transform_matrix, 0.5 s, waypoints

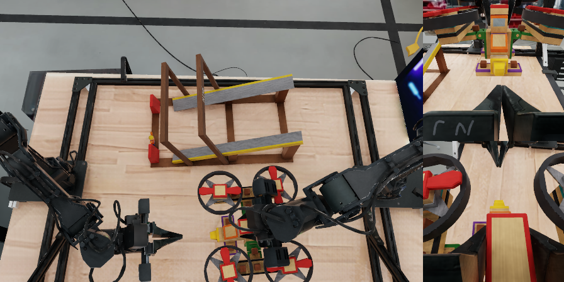R -159 -52 243, -7 69 -72, 99 11 0, 31. L -175 102 193, 11 -97 -21, -99 -11 0, 0. Camera -289 24 1029, 40 0 -92, 2 -100 1
right matrix: -0.082 0.994 -0.074 -0.159 0.720 0.110 0.685 -0.052 0.689 0.003 -0.725 0.243; gripper: 0.031
left matrix: 0.024 -0.994 0.105 -0.175 -0.206 -0.108 -0.972 0.102 0.978 0.002 -0.208 0.193; gripper: 0.000

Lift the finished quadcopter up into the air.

right matrix: -0.083 0.994 -0.073 -0.159 0.721 0.110 0.684 -0.052 0.688 0.004 -0.726 0.243; gripper: 0.012
left matrix: 0.073 -0.977 0.199 -0.206 -0.258 -0.211 -0.943 0.084 0.963 0.017 -0.268 0.225
